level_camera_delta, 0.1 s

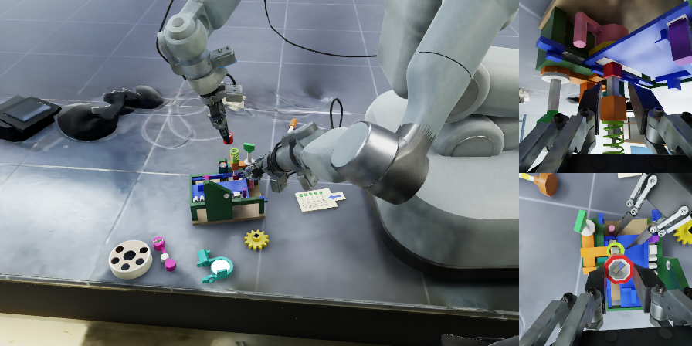R -88 657 909, 26 97 3, 14 -1 -99, 27. L -50 770 893, -61 64 46, -60 0 -80, 27. Camera 873, 0 65 76, 100 0 0

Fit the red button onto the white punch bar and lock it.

R503509501500500500473 L500500500500500500501
